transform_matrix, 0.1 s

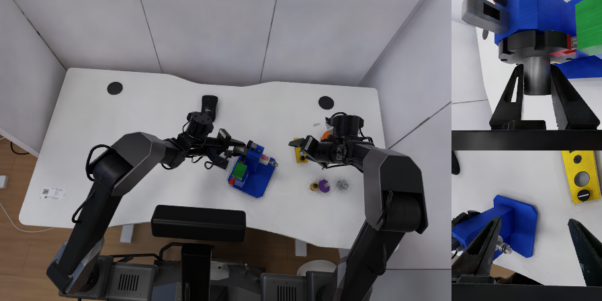R 402 -246 104, 33 47 -82, -25 -80 -55, 75. L 395 -59 93, 22 -85 -49, -65 24 -72, 26. Camera 40 -35 947, 37 2 -93, 9 -100 1
right matrix: 0.912 -0.246 0.327 0.402 -0.383 -0.796 0.469 -0.246 0.145 -0.553 -0.820 0.104; gripper: 0.075
left matrix: -0.726 -0.652 0.219 0.395 -0.475 0.245 -0.845 -0.059 0.497 -0.718 -0.487 0.093; gripper: 0.026

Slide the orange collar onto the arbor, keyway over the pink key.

right matrix: 0.852 -0.395 0.344 0.408 -0.519 -0.724 0.455 -0.259 0.069 -0.566 -0.822 0.101; gripper: 0.076
left gripper: 0.014
